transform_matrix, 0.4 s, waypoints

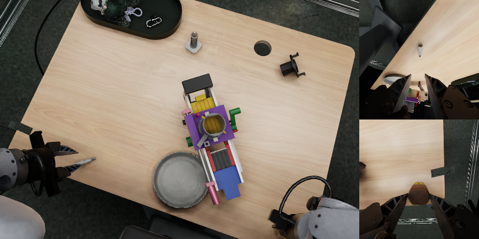R 176 -215 46, 0 1 -100, -14 -99 -1, 45. L 167 296 94, 41 -44 -80, 75 66 3, 29. Camera 93 23 937, 27 9 -96, 33 -95 0
right matrix: 0.991 -0.137 0.004 0.176 -0.137 -0.990 0.010 -0.215 0.002 -0.011 -1.000 0.046; gripper: 0.045
left matrix: -0.513 0.754 0.410 0.167 0.616 0.656 -0.436 0.296 -0.598 0.029 -0.801 0.094; gripper: 0.029

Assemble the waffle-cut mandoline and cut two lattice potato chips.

right matrix: 0.990 -0.138 0.005 0.175 -0.138 -0.990 0.011 -0.215 0.003 -0.011 -1.000 0.046; gripper: 0.000
left matrix: -0.459 0.777 0.430 0.148 0.580 0.629 -0.518 0.333 -0.673 0.011 -0.739 0.063; gripper: 0.030
